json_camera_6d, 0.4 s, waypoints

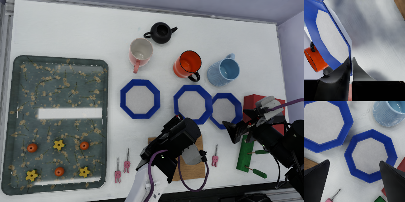R 275 55 624, -44 -60 66, 88 -44 18, 81. L 102 61 671, 50 -21 84, -60 62 50, 3. Camera 708, 21 -15 -97
{"right": {"position": [0.275, 0.055, 0.624], "rotation": [-0.184, -0.663, -0.725, 0.879, -0.441, 0.180], "gripper": 0.081}, "left": {"position": [0.102, 0.061, 0.671], "rotation": [0.628, 0.756, -0.185, -0.599, 0.621, 0.505], "gripper": 0.003}}

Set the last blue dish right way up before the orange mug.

{"right": {"position": [0.276, 0.056, 0.625], "rotation": [-0.167, -0.737, -0.655, 0.869, -0.424, 0.254], "gripper": 0.082}, "left": {"position": [0.090, 0.061, 0.704], "rotation": [0.632, 0.763, -0.139, -0.620, 0.605, 0.500], "gripper": 0.000}}
